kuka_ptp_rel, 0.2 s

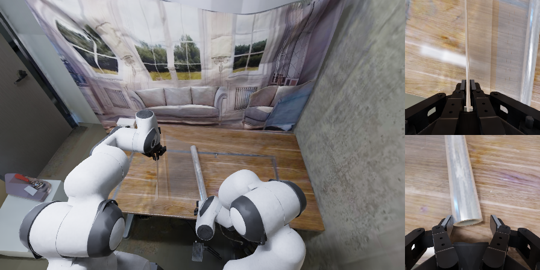R joints -7 15 36 -156 -131 146 102, 356 -59 28, 61 -1 -79, 10 -99 9, 56. L joints -6 -6 3 -128 2 123 -64, 512 237 283, 2 3 -100, 26 -96 -2, 6. Camera -54 -47 1145, 66 4 -75, 8 -100 2

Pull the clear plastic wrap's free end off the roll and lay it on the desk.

R: PTP_REL {A1 0.62, A2 1.01, A3 0.52, A4 1.04, A5 0.62, A6 -0.11, A7 0.47}
R: GRIP(55.9)
L: PTP_REL {A1 1.17, A2 2.65, A3 1.16, A4 0.06, A5 -0.34, A6 2.39, A7 4.39}
L: GRIP(0.0)
